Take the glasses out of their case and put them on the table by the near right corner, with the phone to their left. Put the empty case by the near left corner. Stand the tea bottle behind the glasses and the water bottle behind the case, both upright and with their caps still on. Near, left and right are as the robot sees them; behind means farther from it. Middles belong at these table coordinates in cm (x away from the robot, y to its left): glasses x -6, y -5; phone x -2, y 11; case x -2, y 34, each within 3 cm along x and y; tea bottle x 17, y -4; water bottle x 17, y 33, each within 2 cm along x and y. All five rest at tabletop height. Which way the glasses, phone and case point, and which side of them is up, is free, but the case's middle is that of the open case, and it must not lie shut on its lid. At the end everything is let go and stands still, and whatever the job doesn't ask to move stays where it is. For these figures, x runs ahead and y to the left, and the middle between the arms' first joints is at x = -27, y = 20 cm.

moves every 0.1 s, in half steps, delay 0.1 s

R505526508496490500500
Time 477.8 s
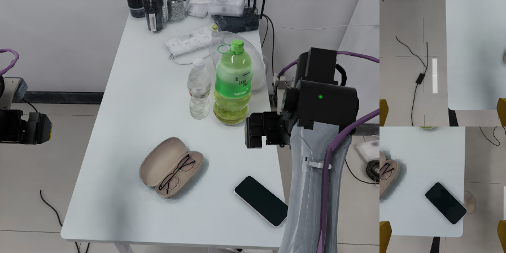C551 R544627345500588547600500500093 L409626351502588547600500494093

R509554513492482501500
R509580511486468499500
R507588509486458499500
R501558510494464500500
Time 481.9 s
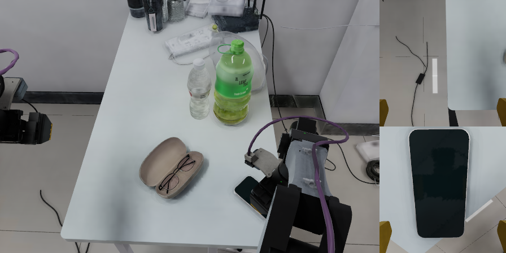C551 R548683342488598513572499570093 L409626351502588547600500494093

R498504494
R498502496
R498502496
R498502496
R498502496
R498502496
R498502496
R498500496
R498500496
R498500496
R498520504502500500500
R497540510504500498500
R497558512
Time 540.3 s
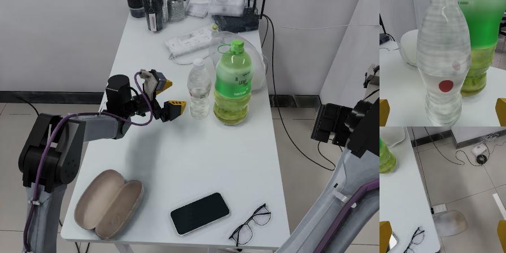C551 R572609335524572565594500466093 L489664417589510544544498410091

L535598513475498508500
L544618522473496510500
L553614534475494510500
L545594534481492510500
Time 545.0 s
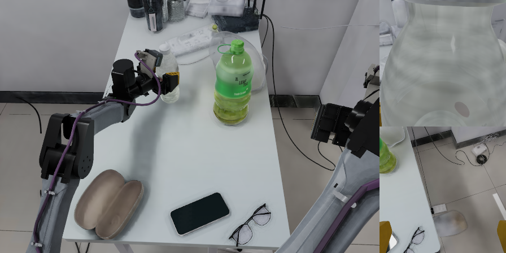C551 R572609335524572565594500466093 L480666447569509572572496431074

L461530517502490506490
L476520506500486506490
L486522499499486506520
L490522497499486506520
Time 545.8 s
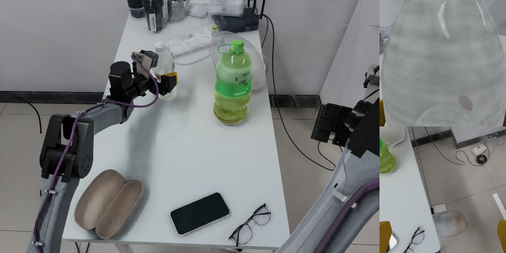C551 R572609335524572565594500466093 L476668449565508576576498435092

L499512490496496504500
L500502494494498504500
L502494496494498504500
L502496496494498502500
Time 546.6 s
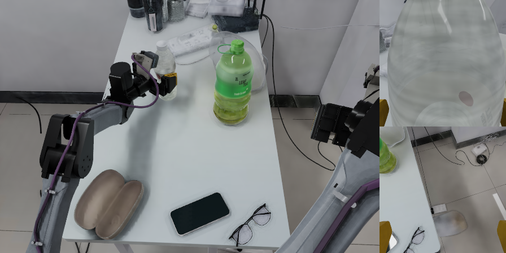C551 R572609335524572565594500466093 L476668449564508576576499435092

L502494496494498502500
L502494496494498502500
L502494496494498502500
L502494496494498502500
L502494496494498502500
L502492496494498502500
L500488496
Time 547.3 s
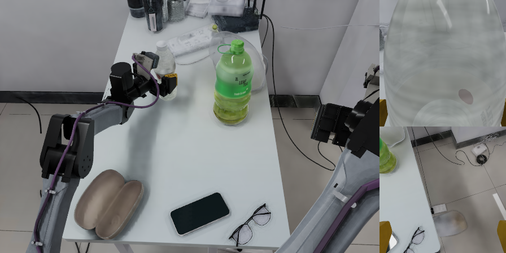C551 R572609335524572565594500466093 L477669448564510576577498436092

L498484498
L498486498
L498490498
L498488498
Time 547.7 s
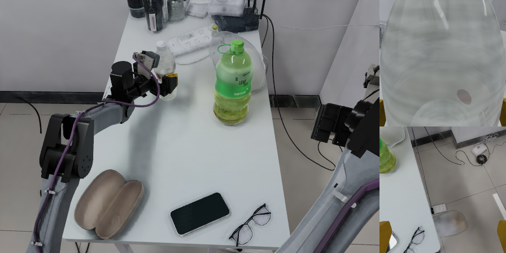C551 R572609335524572565594500466093 L477669448564512576577497436092

L498488498
L498488498
R504512522506492496500 L482476475508500499500
R506522546513484489500 L466464453512500499500
R508524551515482489500 L462462451514500497500
R499524564519474488500 L455456448518500497500
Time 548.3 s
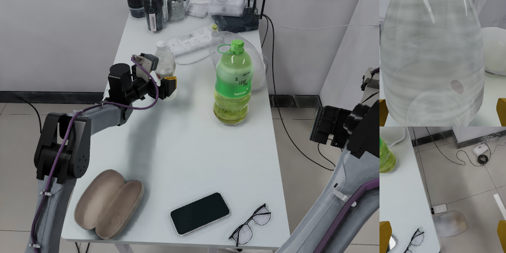C551 R572615337521572566595501469093 L475668442564513576577497436092

R492520573523468486500 L441462447518500497500
R486526571523466488500 L435478443512500499500
R486534571519466490500 L435482443510504499500
R490536573519466492500 L443486441508508499500
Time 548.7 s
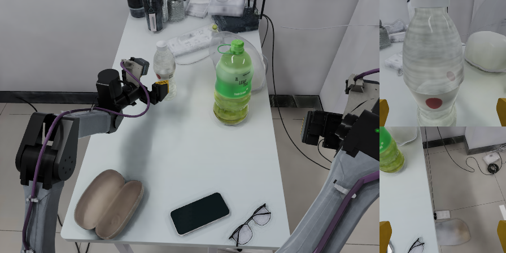C551 R571622346513569572598501481093 L468664434562511577578498437092

R490542575517466493500 L448494432506510500500
R493536565514472495500 L461496445506510500500
R492544569516468497500 L478518448498518502500
R486550573518464497500 L490538449492528505500
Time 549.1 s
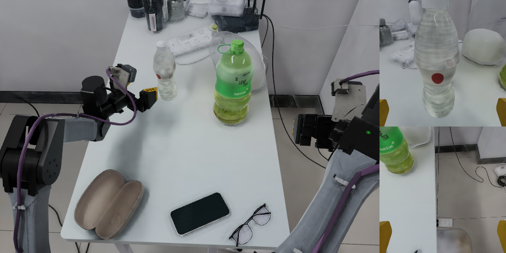C551 R570629354504565576600501494093 L462663426565511575576498435092

R482552572518464497500 L494554446486530505500
R476554576518462499500 L498570450484536505500
R476552578522460498500 L504580452480540506500
R476548572522462498500 L506582455482540505500
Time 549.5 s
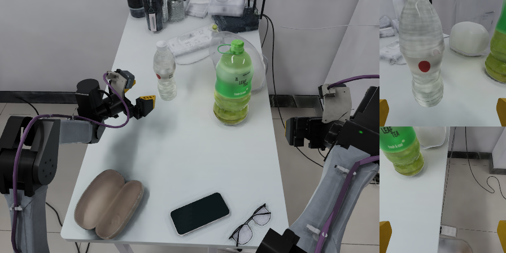C551 R567638363491561579599502510093 L462667421575514565566499425092

R474552572522460498500 L512588455480542506500
R472554573522458498500 L514594457482542505500
R472550569522460498500 L513596461480540506500
R472546573524460500500 L513600459481542508500
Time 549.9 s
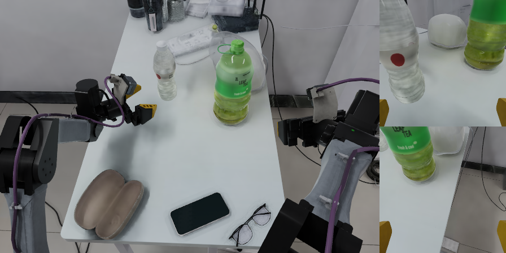C551 R565646372479556580597502525093 L465670416583518552553499415092

R473538581526456500500 L512596455481546508500
R476526572526460498500 L508588457482540505500
R474530570524460500500 L504584457482536503500
R472526569526460500500 L503582460482532503500
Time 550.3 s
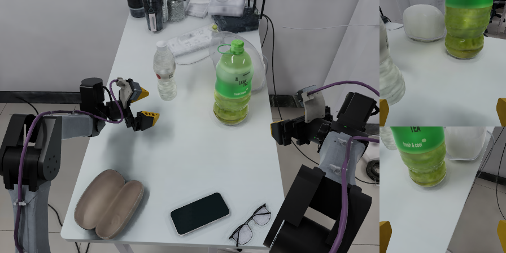C551 R562656382462550578591502542093 L468675412591522535536501407092

R471528567524462502500 L501578464482528501500
R465546559517460509500 L499570468484524501500
R462556551509460513500 L499564470484520499500
R460558548505460516500 L498558474486518499500
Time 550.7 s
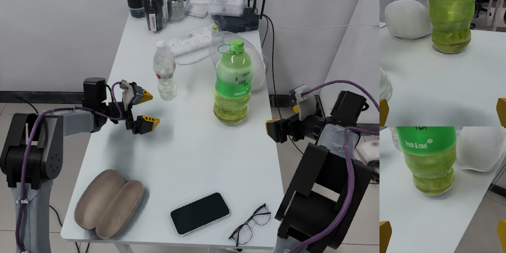C551 R559663392448543574582502557093 L469677410593525526526504404092

R458562548505460516500 L498556476484514497500
R454566546505458518500 L496558478484512497500
R455562540503462518500 L496560480482510498500
R453566538504460520500 L497558482482508496500
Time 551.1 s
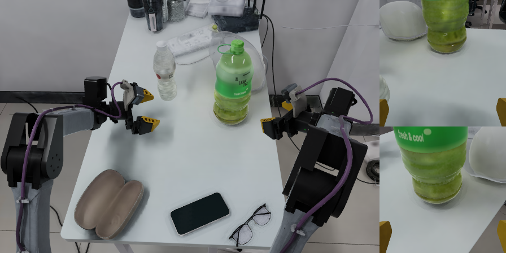C551 R556672402435538566571501570093 L470677410594525524523506403092

R453566538504460522500 L497556482482508496500
R455562536502462522500 L496556480480508496500
R450564526498464522500 L497558482480508496500
R449560516494468523500 L497556482480508496500
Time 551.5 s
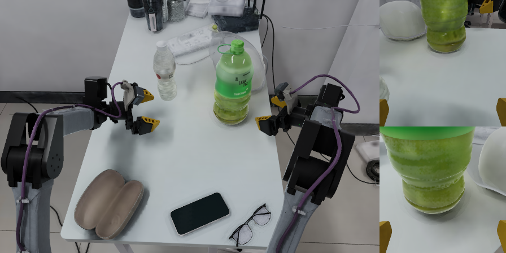C551 R553679412425533557560498580093 L470677410594526523523506403092

R454548504492476521500 L497556482482506496500
R463538489490484521500 L495556482482506496500
R470528478488488519500 L495558482482506496500
R477524486489490517500 L495558482482506496500
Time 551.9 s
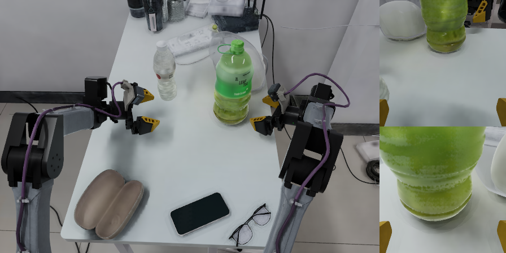C551 R549684415418530549552499586093 L470677410594526523522506403092

R475530494491490517500 L497556482482506496500
R475538494491490517500 L495556482482506496500
R473540494491490515500 L495556482482506496500
R475536490489492515500 L495558482482506496500
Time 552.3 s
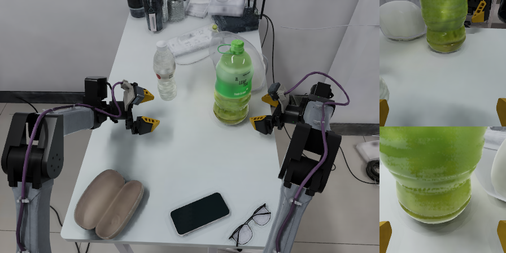C551 R549684417417528548549497587093 L470677410594526523522506403092

R477528488489492515500 L495558482482506496500
R479516486491494513500 L497558482482506496500
R481508488491494513500 L497558482482506496500
R481506486491494513500 L495558482482506496500
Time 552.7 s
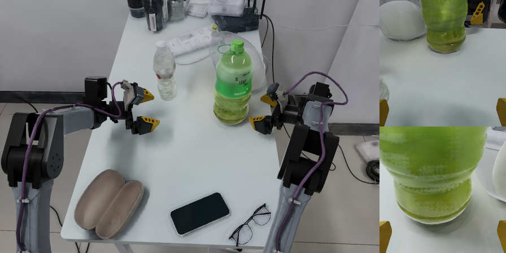C551 R549684417417528547549496587093 L470677410594526523522506403092

R481500488493494513500 L495558482482506496500
R481498488493494513500 L495556482482506496500
R481498488493496513500 L495556482482506496500
R481496490495496510500 L497558482482506496500
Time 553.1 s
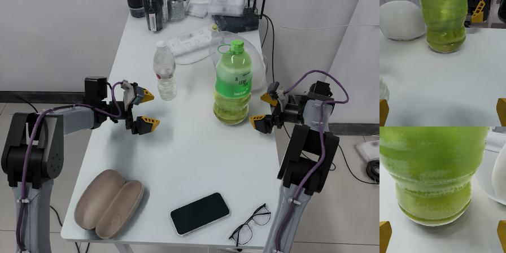C551 R549683417416528547548496588093 L470677410594526523522506403092

R481496490495496510500 L497558482482506496500
R481496490495496510500 L495558482482506496500
R481496488493496511500 L495556482482506496500
R481496488493496513500 L495556482482506496500
R481496490495496510500 L495558482482506496500
R483496489495496510500 L497558482482506496500
R481496490495496510500 L497556482482506496500
R481496490495496510500 L495556482482506496500
R483496489495496510500 L495558482482506496500
R481496490495496510500 L495558482482506496500
R481496490495496510500 L495556482482506496500
R481496490495496510500 L497558482482506496500
R481496488493496513500 L495558482482506496500
R500500500500500500500 L500500500500500500500
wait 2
L496502500
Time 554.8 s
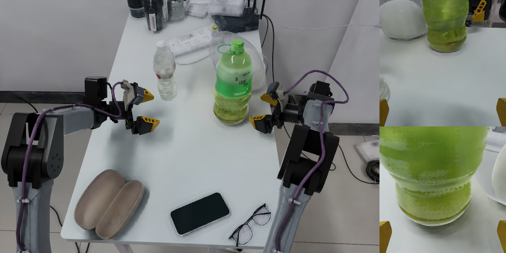C551 R549683417417528547548495588093 L470677410593526524523506403092

L496500498
hold
hold
R500500500
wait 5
